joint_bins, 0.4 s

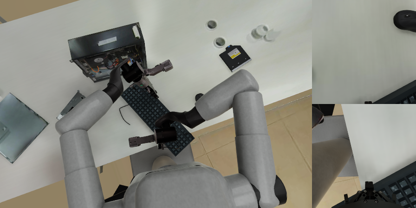R joints 85 13 -125 -115 102 46 -27, 184 6 26, -5 12 -99, 100 -6 -5, 0. L joints -74 10 104 -56 -53 44 -46, 439 -30 34, -16 -35 -92, -94 -22 25, 0. Camera 174 19 1006, 20 -4 -98, -20 -98 0

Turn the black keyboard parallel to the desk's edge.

129 128 125 124 119 128 135 0 129 148 125 107 125 130 137 0
